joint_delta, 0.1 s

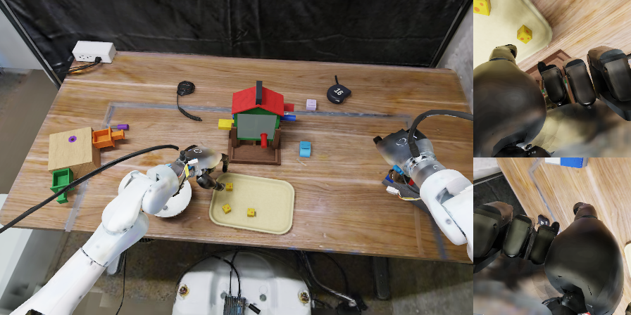R joints -106 -68 40 -148 -55 -12 42, 438 -325 239, 28 -22 -93, -96 -15 -26, 36, tips 3 -135 244, 3 -180 244, 13 -139 144, 30 -147 140, 45 -146 122. L joints 64 39 20 -127 49 12 -39, 463 77 79, 1 -32 -95, 100 -2 2, 38, tips -42 135 240, -42 181 239, -17 145 149, 0 151 138, 18 158 128. Camera 38 19 900, 52 2 -86, 4 -100 0

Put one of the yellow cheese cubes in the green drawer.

R500500500500500500500501t500499500i500501500l500500500 L499490510511506504507503t500500500i500500500l500500500
